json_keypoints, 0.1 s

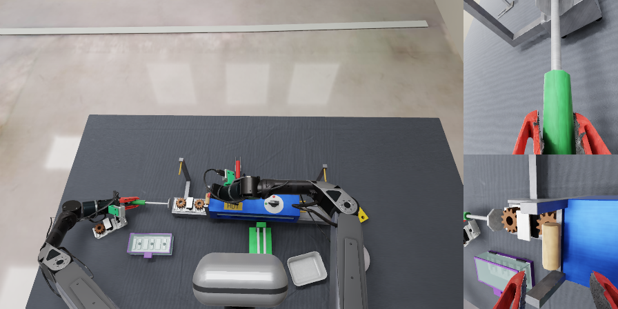R 463 83 194, 21 53 -82, -6 -83 -55, 42. L 492 417 81, 30 -84 -45, -78 6 -62, 18. Camera 62 -3 1261, 48 2 -88, -1 -100 -2
{"right": {"points": [437.8, 19.6, 292.3, 465.0, 108.7, 210.6, 461.1, 57.2, 176.5]}, "left": {"points": [456.5, 517.5, 135.0, 477.3, 417.6, 69.1, 506.9, 415.5, 92.6]}}

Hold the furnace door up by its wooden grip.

{"right": {"points": [438.9, 22.7, 287.9, 466.3, 107.1, 203.3, 463.4, 65.6, 175.7]}, "left": {"points": [456.4, 517.6, 134.8, 484.2, 417.1, 74.4, 499.8, 416.0, 86.8]}}
